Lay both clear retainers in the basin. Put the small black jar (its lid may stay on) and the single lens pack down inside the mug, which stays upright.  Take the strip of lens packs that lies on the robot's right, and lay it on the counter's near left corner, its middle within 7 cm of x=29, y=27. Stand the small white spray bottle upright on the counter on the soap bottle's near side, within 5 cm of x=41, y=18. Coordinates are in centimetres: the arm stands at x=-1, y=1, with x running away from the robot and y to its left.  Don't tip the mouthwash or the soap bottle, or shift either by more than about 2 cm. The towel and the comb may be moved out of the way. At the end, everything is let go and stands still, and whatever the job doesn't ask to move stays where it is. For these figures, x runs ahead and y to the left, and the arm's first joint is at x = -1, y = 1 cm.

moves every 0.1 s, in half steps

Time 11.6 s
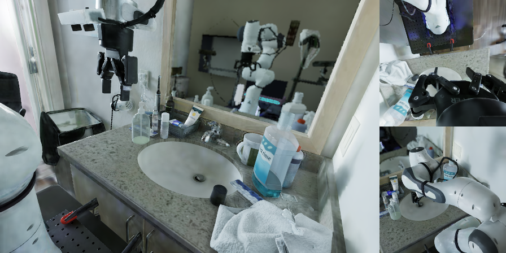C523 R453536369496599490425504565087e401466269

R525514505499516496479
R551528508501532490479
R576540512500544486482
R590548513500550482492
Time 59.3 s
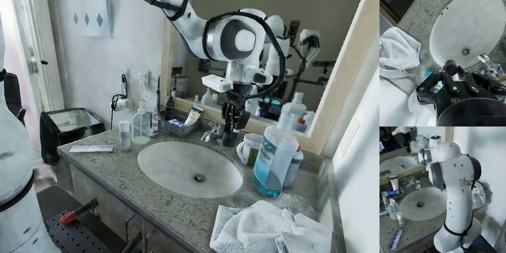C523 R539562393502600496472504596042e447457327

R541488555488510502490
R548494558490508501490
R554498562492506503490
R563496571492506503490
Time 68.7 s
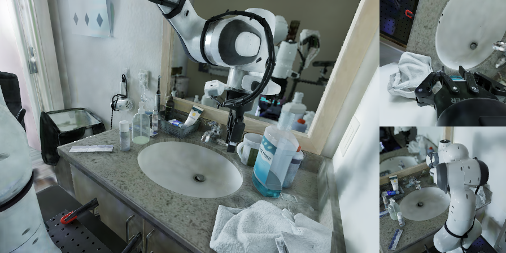C523 R535566374498600497511503599050e442454317

R502504423501520496500
R510506420501520496500
R516508417499520494500
R520512407499522494500
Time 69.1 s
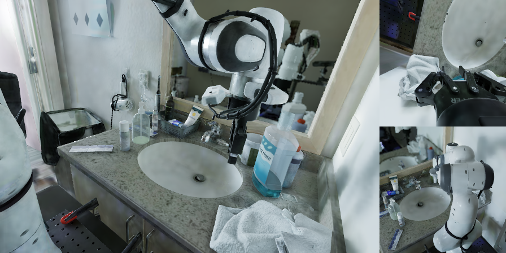C523 R535568362498600498519502598050e439453312

R521510425499518494500
R523510425499518496500
R526510420499518496500
R531514409499518496500
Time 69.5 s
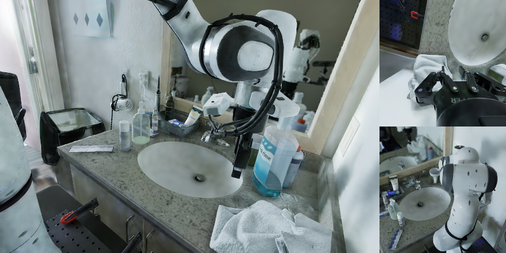C523 R536570353498600499526501597050e439453309

R527510424499514494500
R529516424499514494500
R530522422499512496500
R533530413499514496500
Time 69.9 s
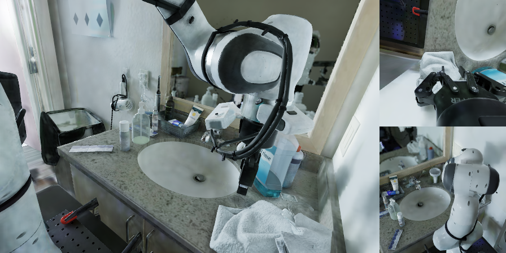C523 R539574341499600500534500594050e439453307

R531524429499510496500
R533540445498508496500
R536550463
R539558471
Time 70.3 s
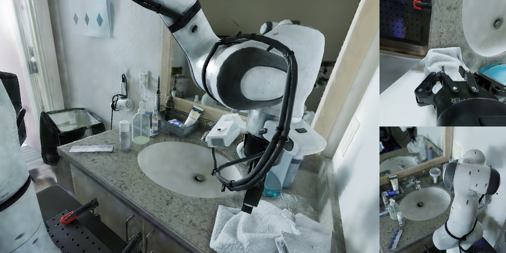C523 R541579334500600501537499593050e440453307

R539558473
R537548475
R534540480
R530532484
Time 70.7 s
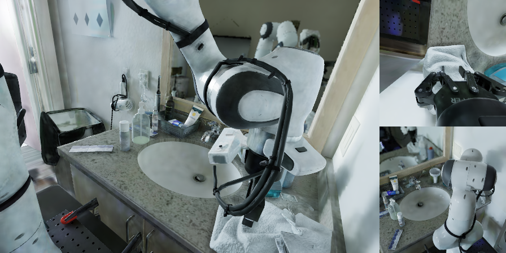C523 R542586332500600500537500593050e445454311

R528526486
R527518487
R525518487
R525520487
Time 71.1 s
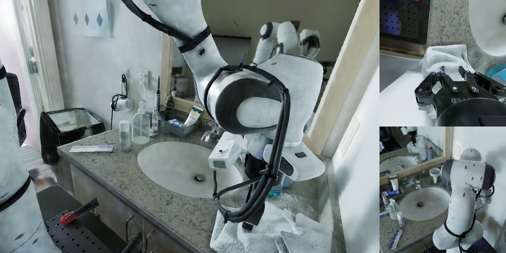C523 R543587332500600500537500593050e447455313

R523526487
R523532487
R520530485
R520530485
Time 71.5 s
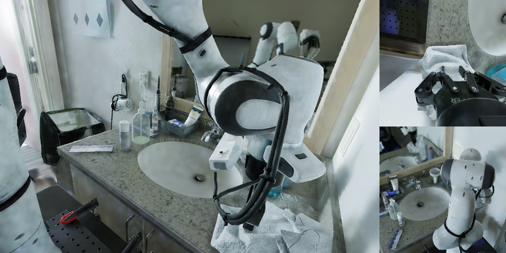C523 R543588332501600501537499593050e447455313

R518528486
R518528486
R518528484
R518528484
R518528484
R518528484
R518526484
R496528499
R473528511
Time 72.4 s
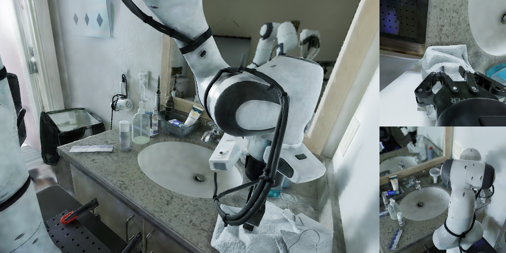C523 R543588332501600501537498593050e447455313

R453528524
R432526535
R420522538
R414518539
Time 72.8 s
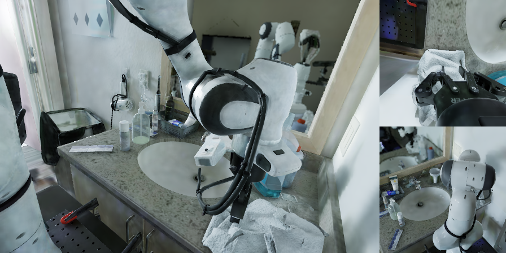C523 R535590338501600501536499593050e444454312

R414514537
R418508537
R426500538
R433494541
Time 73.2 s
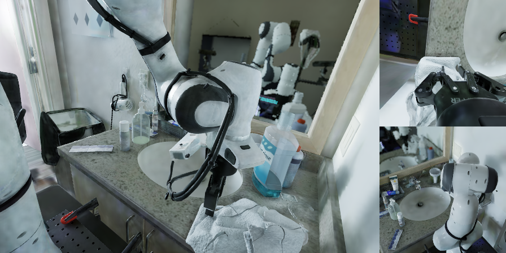C523 R522593344499600499536501593050e439453309

R437490540501504496500
R437490540501504496500
R442490538501506496500
R450490535499506496500
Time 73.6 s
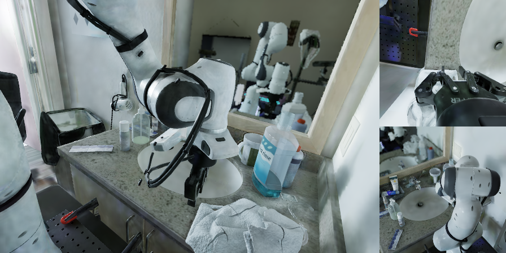C523 R511593350498600500536500593050e433452305

R461490529499506496500
R478490519499506496500
R486492516499506496500
R490492513499506496500
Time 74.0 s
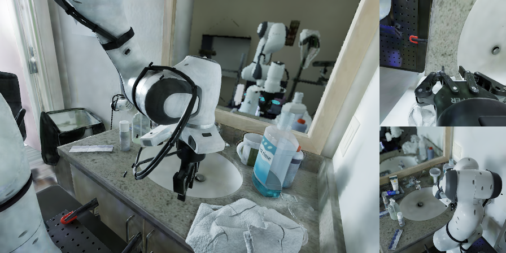C523 R505593353499600500536500593050e430452303

R492492515499504496500
R494492515
R494492515499504496500
R496492513499506496500
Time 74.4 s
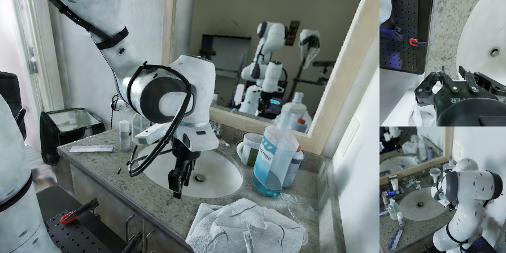C523 R502593355499600500536500593050e429452302

R496492513499506496500
R498492512499506496500
R503492510499504496500
R507494507499504496500
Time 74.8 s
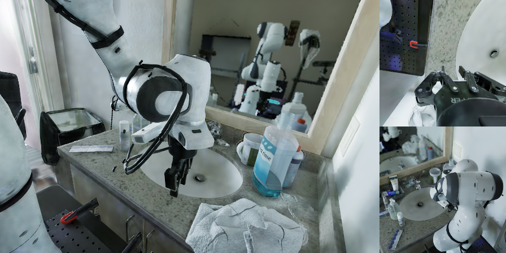C523 R500593356499600501536500593050e428452302

R511494505498504496500
R513494504498506496500
R513494504498506496500
R513494504499506496500
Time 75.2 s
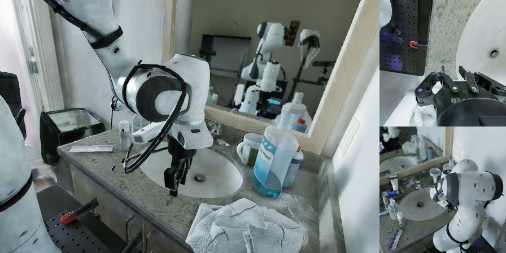C523 R500592356499600500537500593050e428452302

R513494504
R510494503
R508496503
R506496501
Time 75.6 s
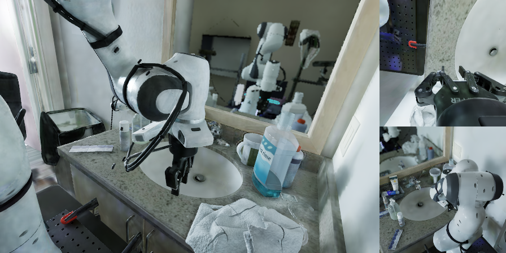C523 R501592357501600500538499592050e428452302

hold
hold
hold
hold
R521462489
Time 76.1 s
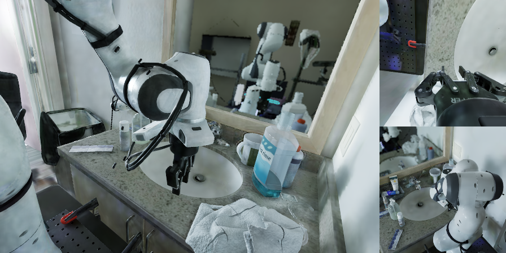C523 R502591357501600501538499592050e427452301

R542420479
R568390463498502500500
R582374449498504496500
R583394439497506494500
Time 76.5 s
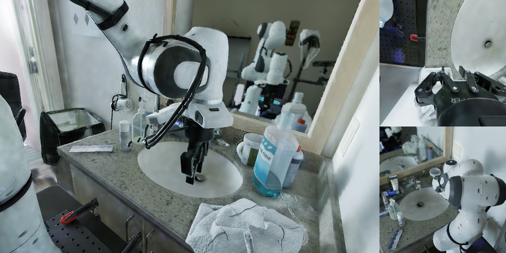C523 R512577354503600500541499591050e424452297

R576420436495506493500
R571442437493508493500
R548466452494504497500
R550470451494506497500
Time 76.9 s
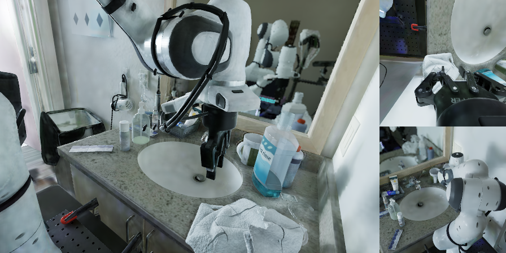C523 R522568346508600498546498589050e421453295

R556472449493508495500
R567468441493510493500
R554476451494508497500
R558482450492510497500
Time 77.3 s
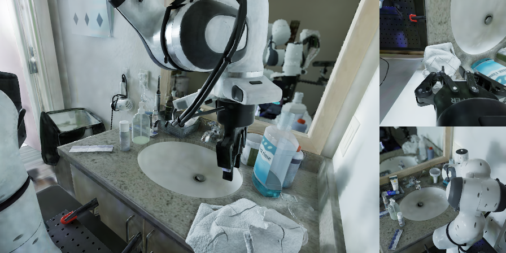C523 R531562340513599496549497587050e421453295

R564488447492510497500
R575488438491512495500
R562494450492510497500
R566500447493510495500
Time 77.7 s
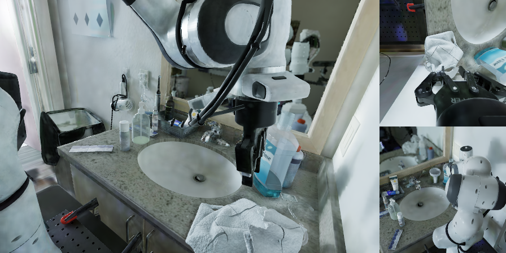C523 R538560333516598493553497584050e424453297

R570504445493510495500
R581506437493510493500
R568508449495508495500
R570512449495508495500
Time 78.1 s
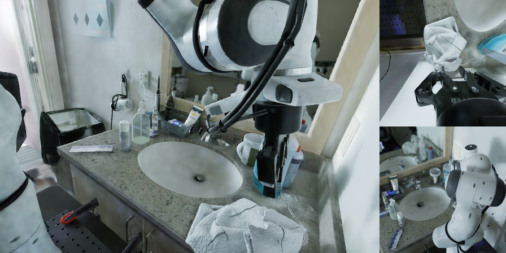C523 R548559325519598490559497581050e428452300

R574516446495506493500
R583516437495506491500
R570516447495504495500
R566534449493502495500
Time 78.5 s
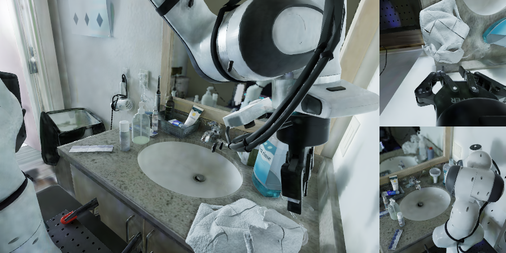C523 R555560318522597488562496578050e433452302

R565550453496502497500
R557554460
R550572465
R543586474
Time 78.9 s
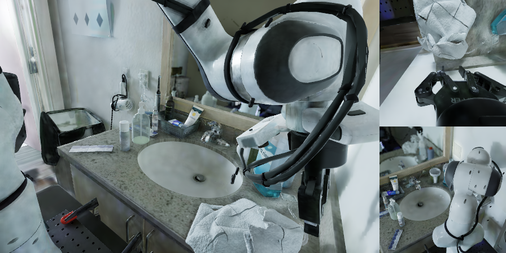C523 R563567312523596485564496577050e441453307

R534572484
R530574484
R528568484
R528566484
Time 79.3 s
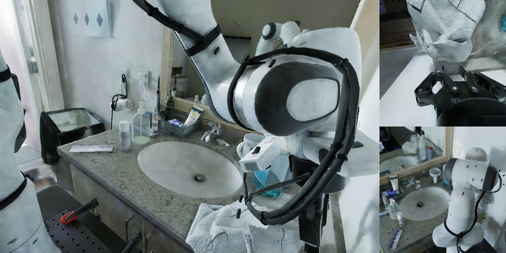C523 R565576311523596485564497577050e449455311

R524552485
R523548487
R521542487
R519538488
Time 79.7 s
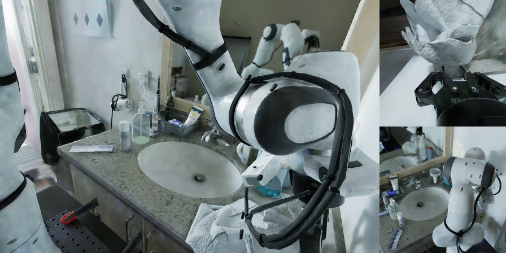C523 R567582310523596485564497577050e454457313

R519534488
R515526490
R515526490
R515526492
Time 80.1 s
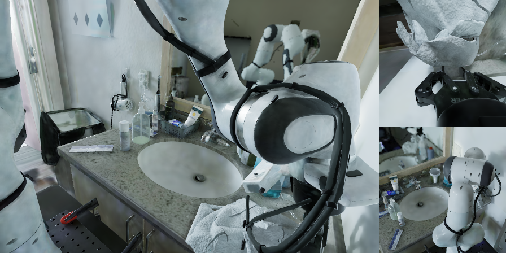C523 R568585309523596485564497577050e456458315

R515528492
R515530492
R513524492
R511520493
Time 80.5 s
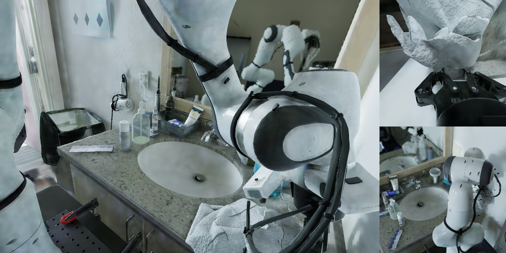C523 R569588309523596484564497577050e458459316

R509514495
R510512497
R508510497
R508510497
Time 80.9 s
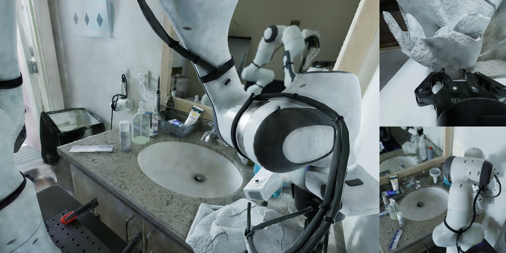C523 R569588309523596485564497577050e459459316

R508510497
R506508497
R504504499
hold
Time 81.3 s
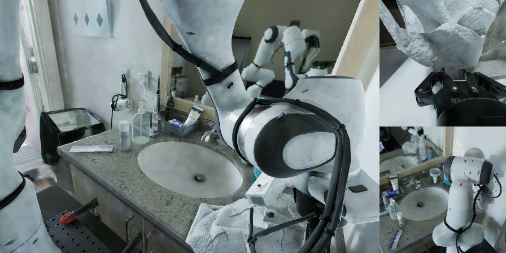C523 R570589308523596486563497578050e460460316

hold
hold
hold
hold
R481502510501498504516
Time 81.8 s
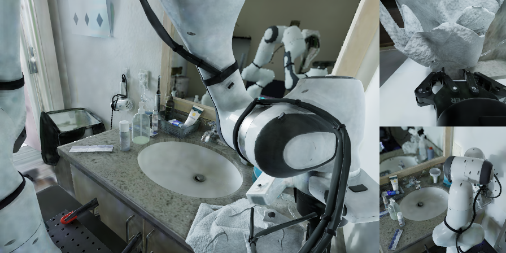C523 R570589308523596486563497578052e460460316

R466506520503496508516
R451510528506496513512
R438510534508496515500
R428506537508496517500
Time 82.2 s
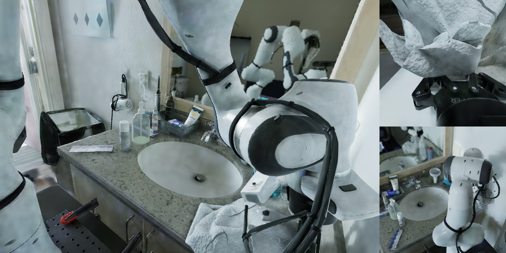C523 R567592312520597488561497579065e460460317

R422500538508496515500
R417496543508496515500
R413492545506496513500
R409490548505496511500
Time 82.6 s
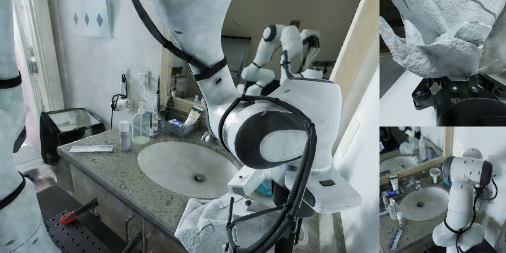C523 R559593318515598491559498580065e457458316

R408490550505498511500
R407490548505500511500
R407490548505500511500
R413490543503502510500
